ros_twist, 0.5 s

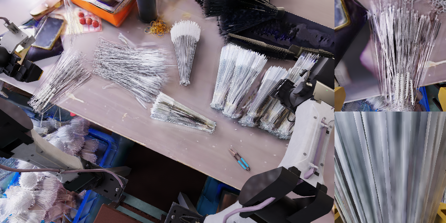R 496 -280 119, 35 -13 -93, -27 -96 3, 60. L 243 521 147, 30 -11 -95, -19 -98 6, 93. Camera 150 -2 784, 21 8 -97, 42 -91 1

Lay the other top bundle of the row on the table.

right_twist: {linear: {x: -0.007, y: 0.017, z: 0.067}, angular: {x: -0.02, y: -0.09, z: 0.03}}
right_gripper: {position: 0.019}
left_twist: {linear: {x: -0.001, y: 0.000, z: 0.000}, angular: {x: 0.00, y: 0.00, z: 0.00}}
left_gripper: {position: 0.094}
